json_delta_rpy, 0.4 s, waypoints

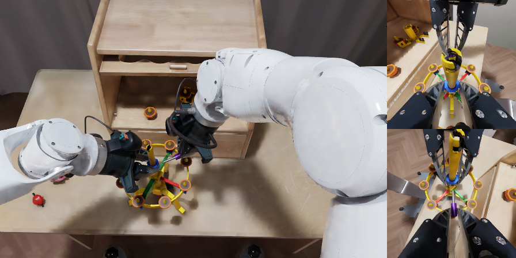R 422 -18 206, -11 37 -92, 94 35 2, 12. L 394 52 202, 22 -62 -76, -94 -35 1, 27. Camera 94 -45 861, 52 -1 -85, -1 -100 0

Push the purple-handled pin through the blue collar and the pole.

{"right": {"position": {"x": -3.9, "y": 4.1, "z": 4.0}, "rotation": {"roll": -0.5, "pitch": 0.1, "yaw": 0.0}, "grip": 0.00}, "left": {"position": {"x": 0.0, "y": 0.0, "z": -0.1}, "grip": 0.00}}
